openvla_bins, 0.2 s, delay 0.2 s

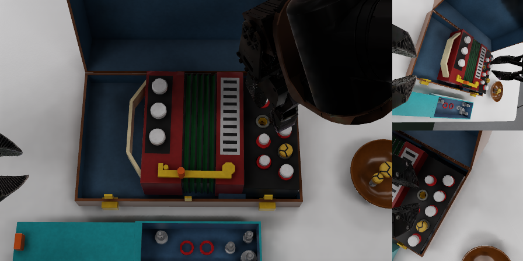R 100 -27 830, 1 36 93, 50 81 -32, 25. L -228 45 741, 71 3 71, 31 89 -35, 30. Camera 861, -1 -36 -93

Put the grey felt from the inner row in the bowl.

128 129 130 128 128 128 69 128 128 128 128 128 128 81
